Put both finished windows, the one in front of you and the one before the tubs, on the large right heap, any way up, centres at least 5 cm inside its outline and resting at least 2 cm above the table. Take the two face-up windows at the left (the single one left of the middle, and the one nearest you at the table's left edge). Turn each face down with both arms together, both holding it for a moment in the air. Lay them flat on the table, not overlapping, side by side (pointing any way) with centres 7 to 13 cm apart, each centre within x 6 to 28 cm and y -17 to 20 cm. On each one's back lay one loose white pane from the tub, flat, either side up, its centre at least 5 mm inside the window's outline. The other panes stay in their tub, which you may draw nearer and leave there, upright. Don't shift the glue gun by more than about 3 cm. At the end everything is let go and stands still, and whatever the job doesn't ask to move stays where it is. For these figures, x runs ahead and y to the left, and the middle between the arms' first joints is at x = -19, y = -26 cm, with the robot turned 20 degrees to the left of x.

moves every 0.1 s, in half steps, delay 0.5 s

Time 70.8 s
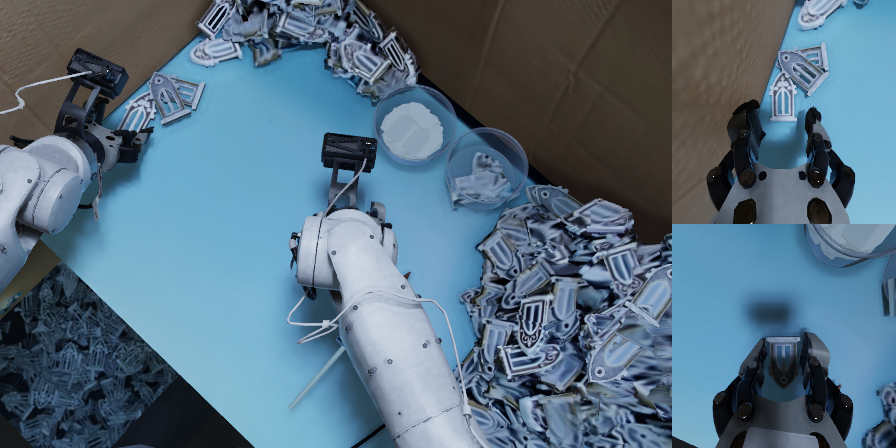C572 R507753336505588548599500489048e536683234 L427746369520571567592509463059e383680256

R504502500
R504502500
R505502502
R507502501
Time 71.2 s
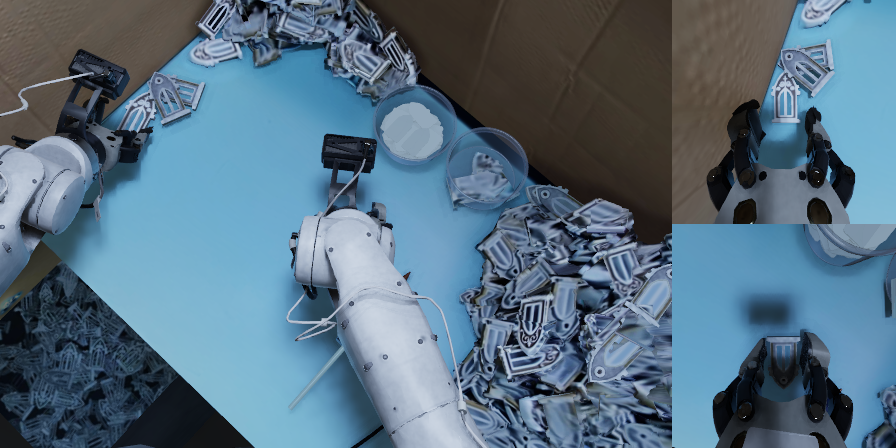C572 R507755337507588547599499488048e535683235 L426747370518571568592511463059e383680256

R506502500
hold
hold
hold
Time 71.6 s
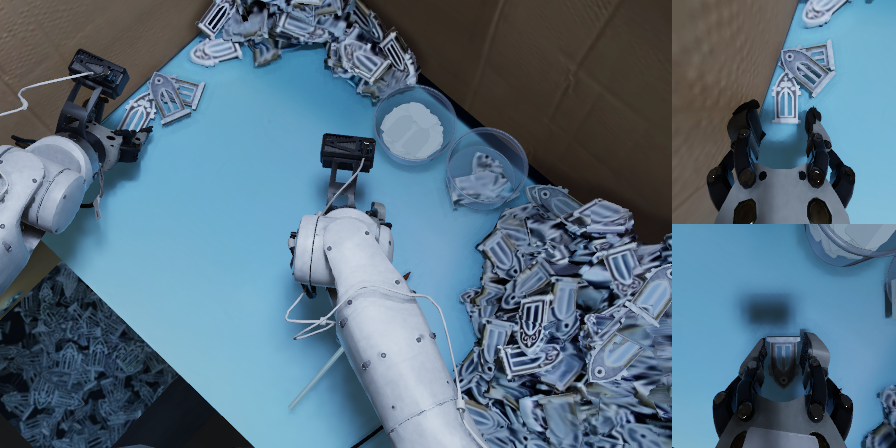C572 R507755337507588547599498489048e535682235 L426747370518571568592511463059e384680256

L500504496
L500508494
L499508492
L500510494
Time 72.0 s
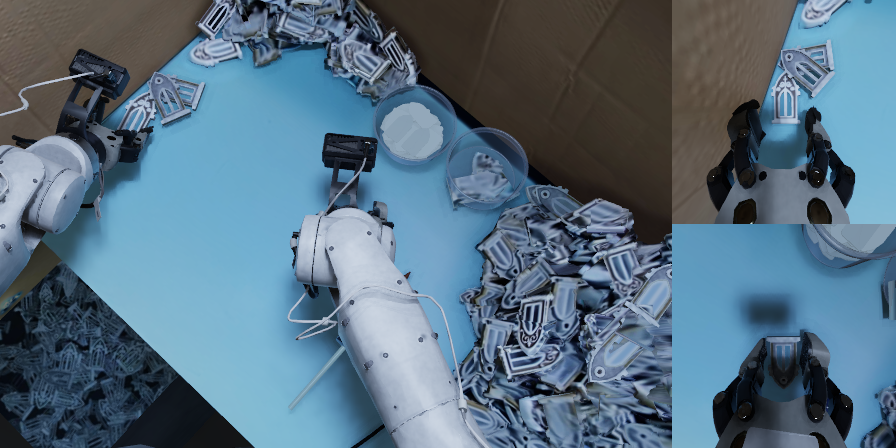C572 R508755337507588547599498489048e535682235 L426747370518571568592511463059e384681256

L498510494
L498512494
L498514494
L498514496
L498512496
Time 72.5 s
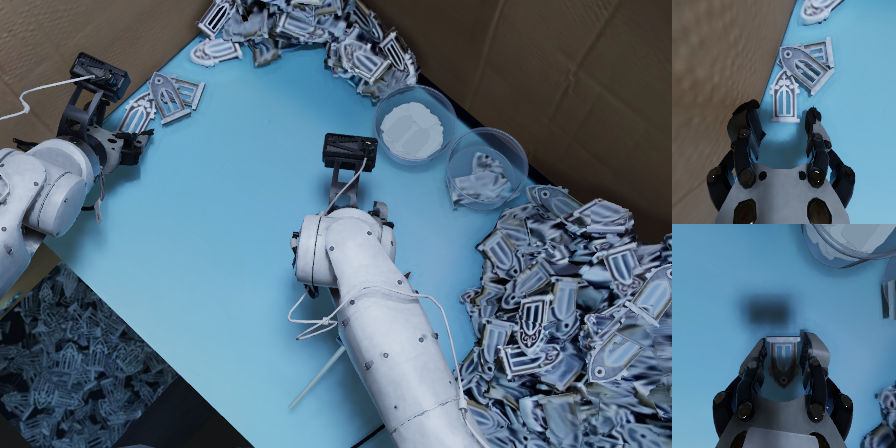C572 R508755337507588547599498489048e535682235 L426748370519571568592511463059e384681256

L499510498
L500508500
L500508500
L500508500
